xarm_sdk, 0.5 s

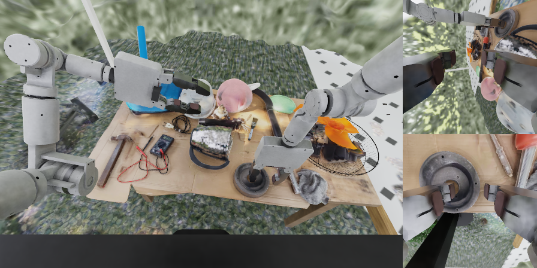R 377 -274 733, 0 -1 -100, -16 -99 1, 86. L 530 -4 1051, 0 -94 -34, 0 34 -94, 78. Base. Head 0 52. Camera 62 -2 1461, 62 0 -79, 0 -100 0
right.set_servo_cartesian([377.4, -274.3, 732.6, 179.6, 0.1, -9.2])
right.set_gripper_position(721)
left.set_servo_cartesian([530.4, -3.7, 1051.5, -109.8, 0.2, -179.9])
left.set_gripper_position(647)
base.move(0.0, 0.0, 0.0)
head.move(0.0, 52.1)

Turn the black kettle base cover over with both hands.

right.set_servo_cartesian([377.7, -274.3, 732.8, 179.6, 0.0, -9.2])
right.set_gripper_position(724)
left.set_servo_cartesian([530.5, -3.6, 1051.6, -109.8, 0.3, -179.9])
left.set_gripper_position(676)
